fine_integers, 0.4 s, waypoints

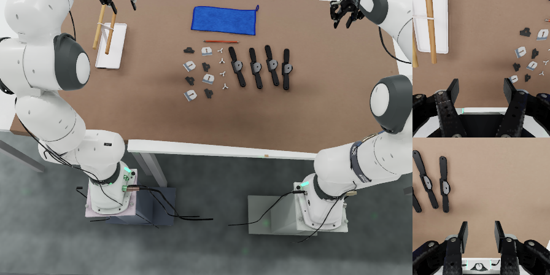R 503 -407 275, -7 -3 -100, 4 -100 3, 40. L 507 363 279, -19 -17 -97, 17 -97 14, 68. Camera -299 25 1114, 37 2 -93, 7 -100 1
50293,-40711,27528,31066,648,-1024,4004,50735,36315,27896,29569,2387,-3007,6811

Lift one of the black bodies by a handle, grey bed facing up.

45457,-26351,20493,31349,2418,979,4024,54362,23322,16517,27082,2654,-3056,6842
